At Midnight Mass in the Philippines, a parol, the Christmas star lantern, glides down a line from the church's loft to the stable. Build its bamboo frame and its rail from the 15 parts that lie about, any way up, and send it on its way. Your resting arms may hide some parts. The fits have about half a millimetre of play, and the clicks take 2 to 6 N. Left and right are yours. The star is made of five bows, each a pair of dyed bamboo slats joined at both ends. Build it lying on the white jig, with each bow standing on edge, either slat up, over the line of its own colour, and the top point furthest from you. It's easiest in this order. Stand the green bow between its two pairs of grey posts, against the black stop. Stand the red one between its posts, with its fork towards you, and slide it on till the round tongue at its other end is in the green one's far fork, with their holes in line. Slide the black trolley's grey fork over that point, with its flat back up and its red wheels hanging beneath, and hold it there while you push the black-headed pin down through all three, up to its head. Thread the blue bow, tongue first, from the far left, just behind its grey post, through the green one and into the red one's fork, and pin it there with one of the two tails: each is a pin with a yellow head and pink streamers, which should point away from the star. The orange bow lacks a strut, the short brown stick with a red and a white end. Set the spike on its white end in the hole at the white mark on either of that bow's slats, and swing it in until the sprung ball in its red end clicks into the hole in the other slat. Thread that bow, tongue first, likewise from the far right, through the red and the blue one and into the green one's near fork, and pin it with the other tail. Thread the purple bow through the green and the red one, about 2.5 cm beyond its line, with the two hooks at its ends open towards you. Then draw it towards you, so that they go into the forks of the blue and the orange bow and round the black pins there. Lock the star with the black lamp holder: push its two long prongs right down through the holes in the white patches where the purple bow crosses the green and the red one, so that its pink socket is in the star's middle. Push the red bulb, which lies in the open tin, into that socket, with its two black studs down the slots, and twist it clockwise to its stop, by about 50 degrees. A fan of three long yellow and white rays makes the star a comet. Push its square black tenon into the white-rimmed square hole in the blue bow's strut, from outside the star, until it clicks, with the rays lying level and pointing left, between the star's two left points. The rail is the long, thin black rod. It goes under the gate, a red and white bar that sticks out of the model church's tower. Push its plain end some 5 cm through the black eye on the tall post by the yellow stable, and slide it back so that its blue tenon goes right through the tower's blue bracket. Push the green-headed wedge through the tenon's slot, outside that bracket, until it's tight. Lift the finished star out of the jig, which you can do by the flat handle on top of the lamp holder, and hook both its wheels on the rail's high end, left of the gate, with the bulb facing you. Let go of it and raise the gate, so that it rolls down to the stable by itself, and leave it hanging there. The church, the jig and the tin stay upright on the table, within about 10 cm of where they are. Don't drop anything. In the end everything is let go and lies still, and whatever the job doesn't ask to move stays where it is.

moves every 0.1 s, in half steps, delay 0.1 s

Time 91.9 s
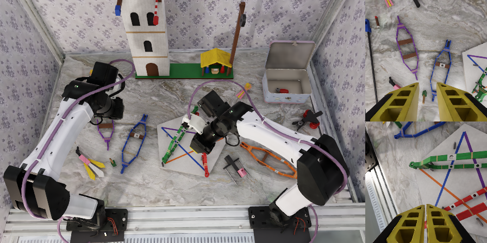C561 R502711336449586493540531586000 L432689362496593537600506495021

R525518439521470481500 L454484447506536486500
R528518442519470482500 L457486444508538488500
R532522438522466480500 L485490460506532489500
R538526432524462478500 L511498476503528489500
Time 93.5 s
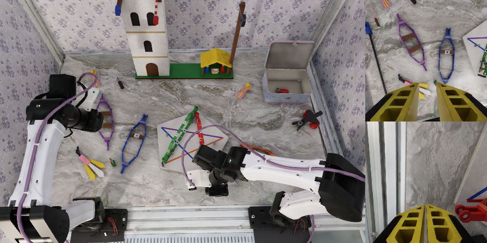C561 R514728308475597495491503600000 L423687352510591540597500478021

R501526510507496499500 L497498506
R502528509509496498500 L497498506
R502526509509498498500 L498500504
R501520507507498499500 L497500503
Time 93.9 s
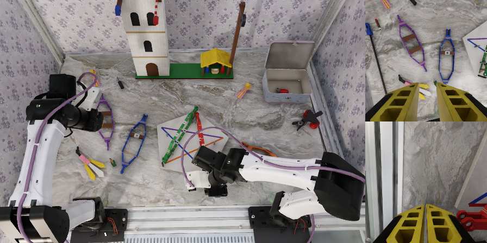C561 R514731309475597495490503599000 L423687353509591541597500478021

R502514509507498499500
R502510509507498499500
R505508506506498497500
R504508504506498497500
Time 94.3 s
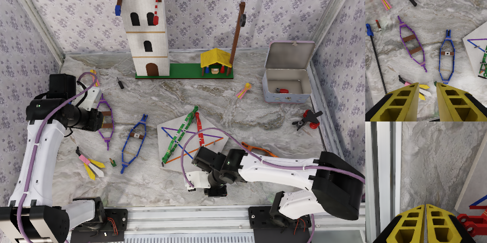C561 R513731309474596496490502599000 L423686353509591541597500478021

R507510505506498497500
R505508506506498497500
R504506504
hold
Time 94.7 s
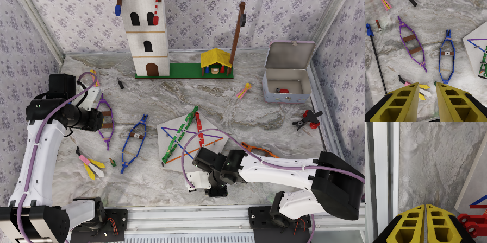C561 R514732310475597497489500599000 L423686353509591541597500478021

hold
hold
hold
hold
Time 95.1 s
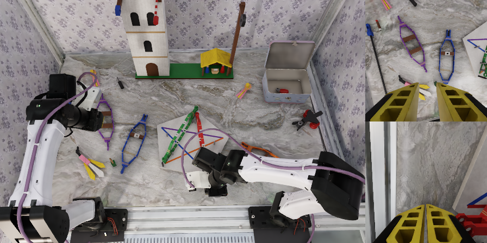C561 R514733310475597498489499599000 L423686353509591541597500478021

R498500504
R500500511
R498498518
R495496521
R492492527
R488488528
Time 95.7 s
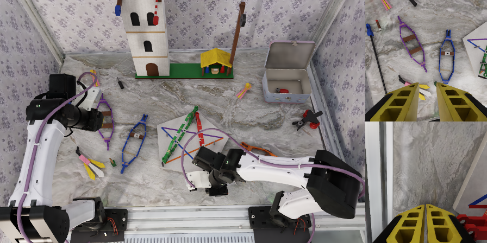C561 R516735311478598497488500599000 L423686353509591541597500478021

R483484523
R479482522501500507500
R479482522501500507500
R481482523500502506500
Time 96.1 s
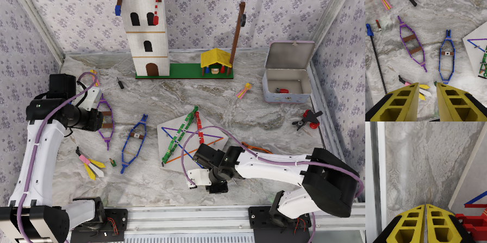C561 R515735313479598498488500599000 L423686353509591541597500478021

R482482525498502507500
R482482522498502507500
R485482519498502507500
R485482514498500507500
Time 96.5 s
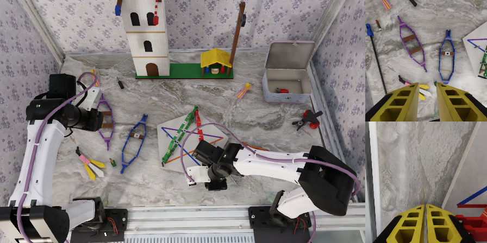C561 R515735316479598498488499599000 L423686353509591541597500478021

R485482511498500507500
R484482509498500507500
R483482508498502507500
R483484508498502507500
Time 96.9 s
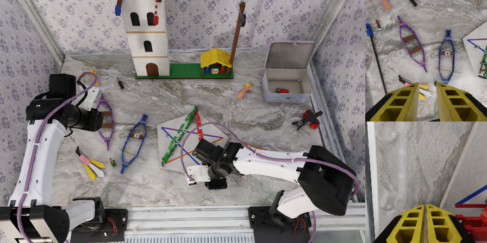C561 R515734317478598499488499599000 L423687353509591541597500478021

R488486505497502506500
R496494501
hold
hold
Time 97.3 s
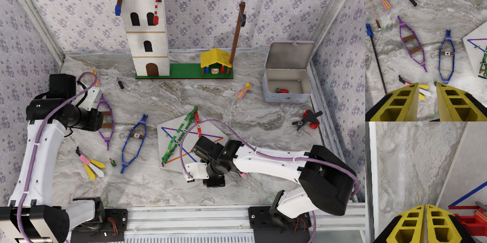C561 R513733318475597498489499599000 L423687353509591541597500478021

hold
hold
hold
R499500501
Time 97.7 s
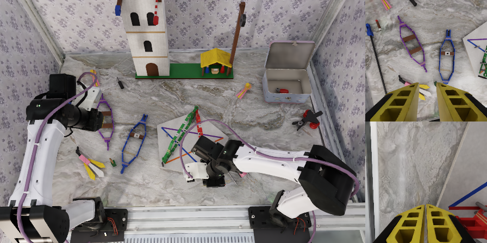C561 R513733318475597498489499599000 L423687353509591541597500478021

R500500503
R500500506
R500500506
R501500504
hold
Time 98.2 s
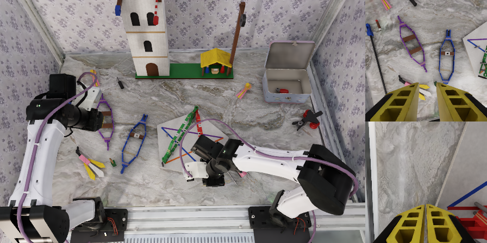C561 R512733318475597498489499599000 L423687353509591541597500478021

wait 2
R502484490
R502470479
R505436476
R508404476
R509420481
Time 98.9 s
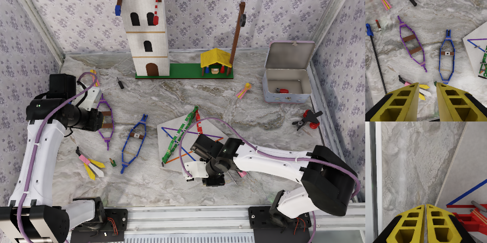C561 R511726318473596498488498599000 L423687353509591541597500478021

R515454481
R525494477496504490500
R522502480496504490500
R516500485497504494500
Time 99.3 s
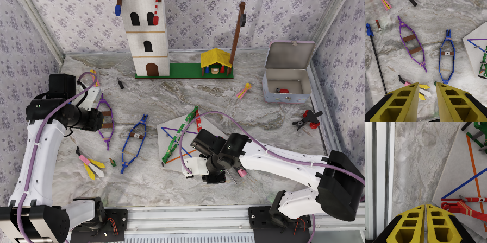C561 R511720317473596498487498599000 L423687353509591541597500478021

R513500488497504494500
R512498492
R509498495
R506498497
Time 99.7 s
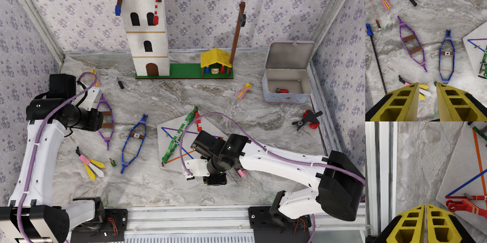C561 R513720315475597497489500599000 L423687353509591541597500478021

hold
hold
R501504501
R501504501
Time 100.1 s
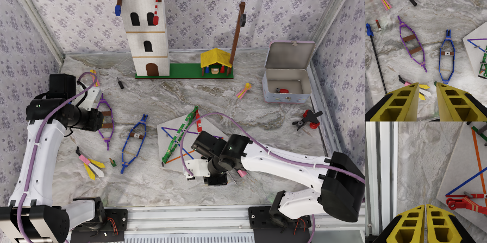C561 R513720315475597498489499599000 L423687353509591541597500478021

hold
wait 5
R508500514501510499540 L497508530503494503525
R514496528503520497540 L493518558504488504525
R518492538503530494535 L491524585508480506514
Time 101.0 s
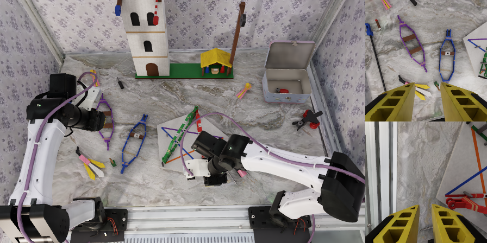C561 R513720316475597499491499600039 L422689355508592539598500479045

R516492532503526494511 L494510571510484505500
R517488533503528494505 L497504576515482505500
R517482539504532496500 L495504583518480505500
R519478548504538496500 L496510599520476504500
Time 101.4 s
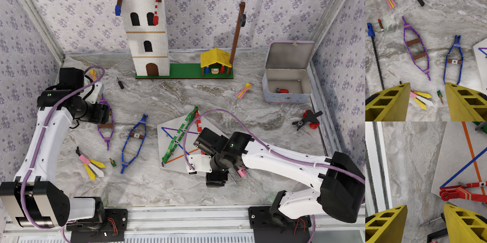C561 R517720320479598502503498600050 L422694364503592539599503486046

R511478539506530497500 L498500581518482502500
R511476539506530497500 L498498583522480504500
R515476540506532497500 L499496591525478504500
R522474548506538497500 L501506605525476504500
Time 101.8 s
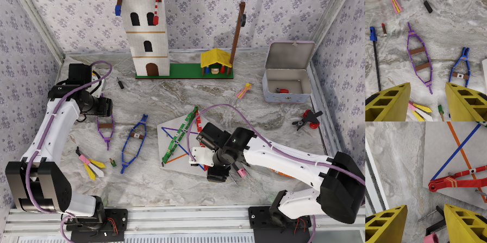C561 R520719324482598507517497598050 L421699374497591542600505495046

R514478539504530499500 L501500584521480502500
R515478537506530497500 L503496586524480502500
R520476539506532497500 L505496591528478504500
R525474545507536496500 L507508605530474503500
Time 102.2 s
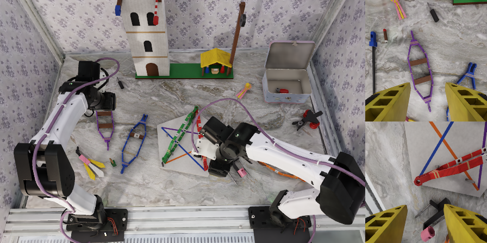C561 R523717329485598510531495595050 L421705384492589545600507504046

R518476538506528497500 L506502584524480502500
R520476536506530497500 L506502584527478503500
R524476538506532497500 L509500590531476501500
R529474544507538496500 L513512602534472501500
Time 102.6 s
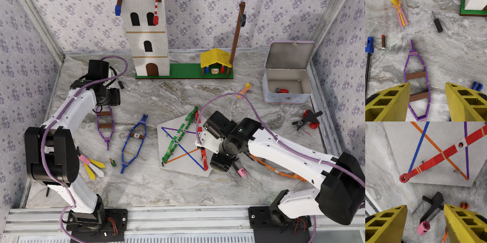C561 R526715333488598514544492590050 L422712392486586548599509513046

R521478535507530496500 L509506581527478500500
R523478534507530496500 L509506581530476500500
R527478535507532496500 L511504585533474500500
R534474542507538496500 L517518596535472500500
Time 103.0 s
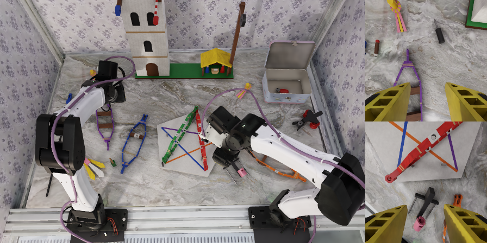C561 R530714337493598517556490582050 L423719401481583552597508523046

R536474545510540496500 L523534593536470497500
R538476544510540496500 L522536589538470497500
R539480543510540496500 L522532589540468496500
R525482534509530498500 L514506574536474497500
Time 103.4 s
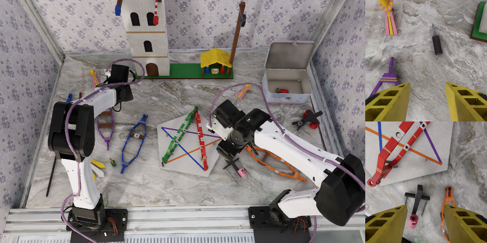C561 R536712342498598521569486571050 L427731409474579556594506534046

R529484541510536496500 L509482557530482497500
R538486550511544498500 L504464543526488498500
R547490563514554498500 L503462536521492499500
R549496569517558498500 L504466531518494499500
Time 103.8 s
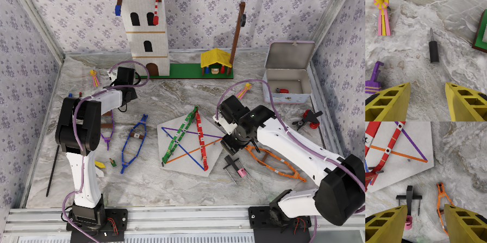C561 R542711346503597524581483556050 L427733413472576559592504540046

R547502571518558499500 L504468528516494499500
R546502577523558501500 L506474524513496499500
R549504580525558501500 L505484514508498500500
R550504581528558501500 L501496504
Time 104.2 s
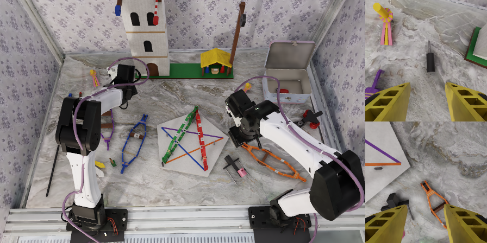C561 R550713352512596525593480532050 L428729417470571564591500542046

R553506576528558501500
R556510573528558501500 L500506497
R562512568527558500500 L500506497
R567516564527558500500 L500506497
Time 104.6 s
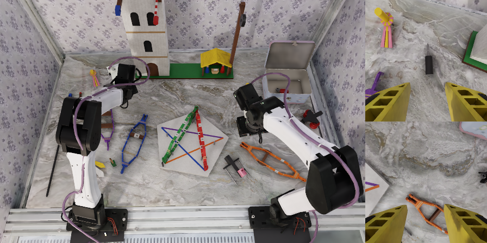C561 R559715360519593530598478504050 L428729417470571564591500542046

R570516561528558498500 L500506497
R573514558528558498500 L500506497
R574512554530558497500 L500506497
R577512551530558497500 L500506497
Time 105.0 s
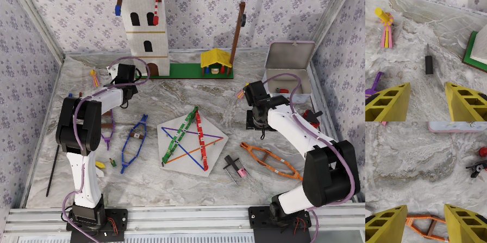C561 R569717366528591531595479476050 L428729417470571564591500542046

R579512547528558496500 L500506497
R582512544530558494500 L500506497
R585512542530558494500 L500504497
R586510538530558494500 L500504497
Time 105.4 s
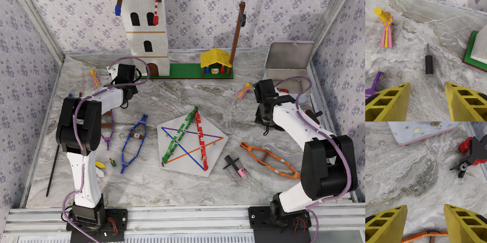C561 R580720369537588531584482450050 L428729417470571564591500542046

R588510533533558494500
R589510529533556491500
R584508523531554493500
R577506522530548491500
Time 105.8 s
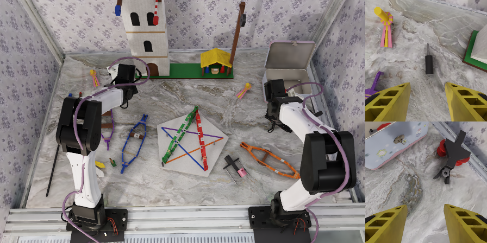C561 R592722371546584529568487428050 L428729417470571564591500542046

R567504520527542491500
R549502518520530492500
R543502517517526492500
R540502514516522491500
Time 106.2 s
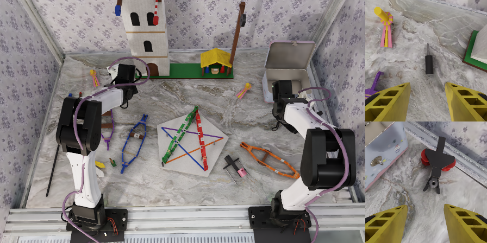C561 R598723371551581528556493418050 L428729417470571564591500542046

R542502513514522492500
R539502510514522492500
R539502510514520492500
R536502510513520491500
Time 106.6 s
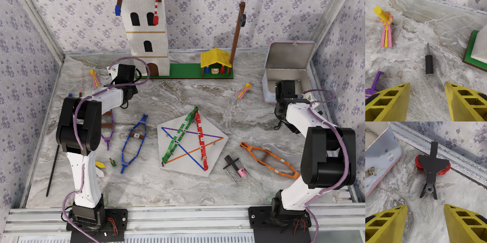C561 R601723371554580527550496413050 L428729417470571564591500542046

R538502509512520492500
R534502510512518492500
R528500510509514492500
R522500512509510492500
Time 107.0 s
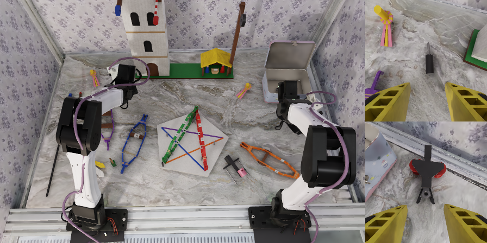C561 R604723371556579526545498411050 L428729417470571564591501542046

R521500511507508493500
R518500511507508493500
R519502509505508493500
R515502508503506494500
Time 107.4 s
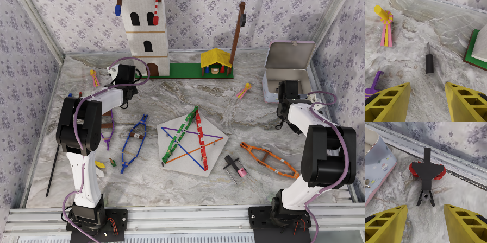C561 R605724372557578526543498410050 L428729417470571564591501542046

R511500506504504496500
R505494506
R503494503
hold
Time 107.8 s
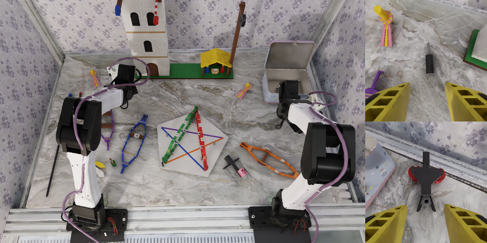C561 R607724373559576526541499409050 L428729417470571564591501542046

hold
hold
R510510507 L495510515500496500500
R518520516501498499500 L493518528500494500500
R519522518 L492520532501492499500
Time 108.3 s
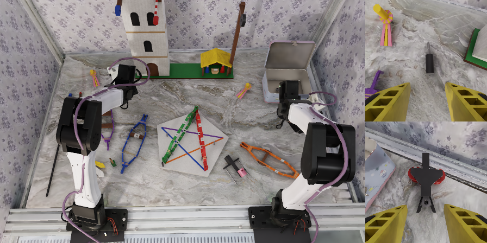C561 R608724373560576527540501408050 L428732417470572562591502542046

R515528516 L491508538504492499500
R511526515499492499500 L489494538509494498500
R509524513499492499500 L489490538509494498500
R507522510497492500500 L489490532509496498500
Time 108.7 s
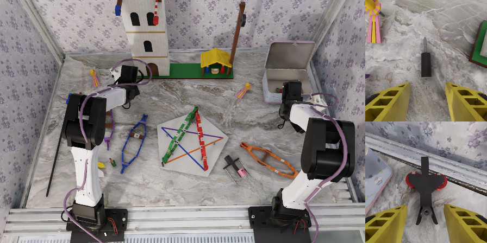C561 R611727374561575527539501408050 L428736420469573561590502543046

R507520510496492501500 L489490532509496498500
R505520509494494500500 L486490532507496499500
R505522506493494501500 L483494532507494499500
R504524504493494501500 L482498530504496499500
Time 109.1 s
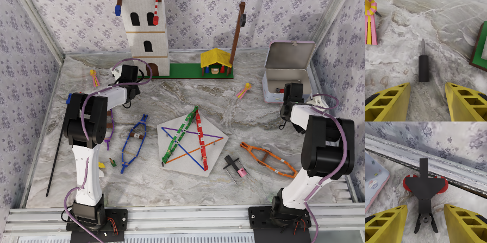C561 R613729375561574526539501408050 L428737422469572562590502543046

R504518504496494501500 L481498523504496499500
R500514506496494501500 L484498518
R497512506496492501500 L485498514
R496512504494492503500 L487498512
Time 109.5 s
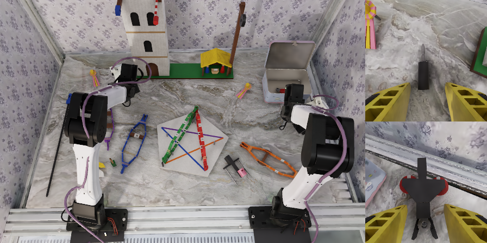C561 R614730375562574526538500408050 L427737423469572562590501544046

R496510504494492503500 L488498514
R494510503494492503500 L487498512
R494510503494494503500 L490498509
R496506504497494503500 L494498505
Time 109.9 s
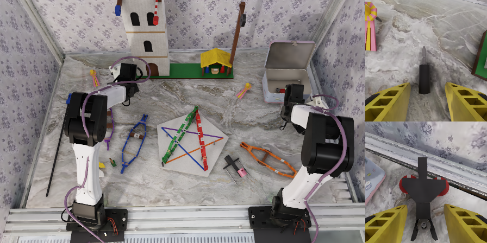C561 R614731375561575526540499408050 L426737424468571562589501545046

R496504504
R496500504 L503498503
hold
hold
